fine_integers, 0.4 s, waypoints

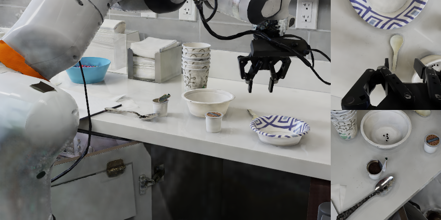R 793 -115 103, 21 14 -97, -55 84 0, 54. Camera -520 -567 491, 82 47 -31, 50 -87 0
79274,-11518,10262,-8274,27732,1112,5402

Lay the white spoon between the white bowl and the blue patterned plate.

done
